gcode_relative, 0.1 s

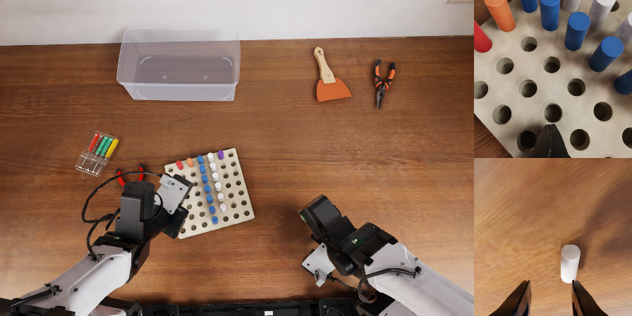R 174 -209 42, 31 -25 -92, 63 78 0, 29. L 260 153 29, 54 -36 -76, -55 -84 1, 0. Camera 68 29 794, 37 -2 -93, -3 -100 1

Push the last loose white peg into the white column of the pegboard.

T1 G91 G1 X0.6 Y0.8 Z0.4 A0.1 B-0.4 C0.1 S29.5
T2 G91 G1 X0.0 Y0.0 Z-0.6 A0.0 B0.0 C-0.2 S0.0
